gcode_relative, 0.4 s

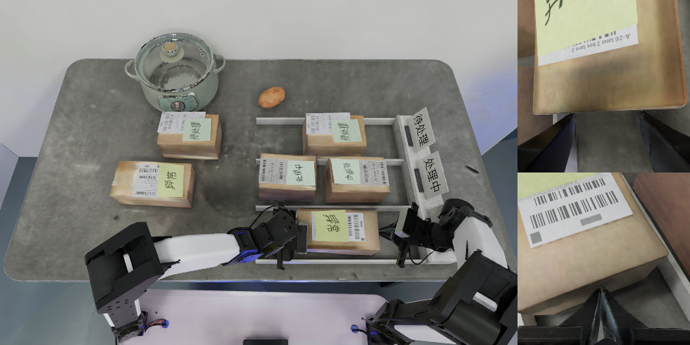R 231 -315 53, 24 60 -76, 92 -40 -2, 0. L 237 -89 44, 42 -50 -76, -87 0 -49, 50. Camera -15 0 902, 44 1 -90, 3 -100 0

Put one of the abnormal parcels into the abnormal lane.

T1 G91 G1 X-0.5 Y-0.3 Z-3.7 A-0.1 B0.0 C0.2 S0.0
T2 G91 G1 X-0.3 Y0.5 Z-4.0 A0.1 B0.1 C0.1 S50.2
